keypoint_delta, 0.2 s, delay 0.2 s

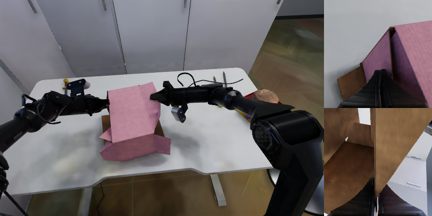R -31 450 440, -94 29 21, -31 -95 -10, 3. L -228 488 437, 32 70 64, 93 -35 -9, 0. Camera 607, 0 76 65, 100 0 0

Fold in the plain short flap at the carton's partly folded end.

R499500500499496498502504498 L497503495503502495503502495
